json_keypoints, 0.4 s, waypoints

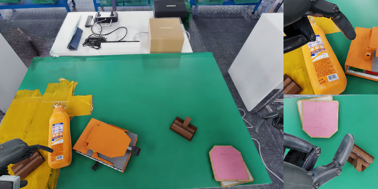R 291 -343 354, -47 53 -70, 88 31 -35, 63, tips 91 120 71, 58 149 148, 33 95 74, 11 104 76, -11 113 68. L 275 286 208, -9 -48 -87, -76 60 -26, 97, tips 64 -102 115, -2 -175 153, -10 -96 73, -31 -98 75, -50 -97 68. Camera 153 -23 734, 59 -2 -81, -2 -100 1
{"right": {"points": [347.5, -406.9, 438.5, 254.4, -355.8, 368.8, 327.8, -329.9, 339.4], "thumb": [90.9, 120.0, 71.0], "index": [57.9, 149.4, 147.8], "middle": [32.8, 95.5, 73.9], "ring": [10.8, 104.2, 76.1], "little": [-11.4, 113.3, 67.6]}, "left": {"points": [285.3, 344.5, 312.7, 230.5, 321.6, 193.2, 319.0, 251.3, 223.2], "thumb": [63.6, -102.5, 114.9], "index": [-2.1, -174.8, 153.2], "middle": [-10.2, -96.0, 73.4], "ring": [-30.9, -97.6, 74.9], "little": [-50.1, -97.2, 68.2]}}

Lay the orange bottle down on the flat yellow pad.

{"right": {"points": [347.8, -406.6, 439.1, 255.5, -355.3, 369.0, 327.3, -330.1, 340.2], "thumb": [91.6, 119.3, 71.3]}, "left": {"points": [377.6, 331.0, 267.0, 349.2, 366.2, 141.4, 401.5, 262.4, 155.0]}}
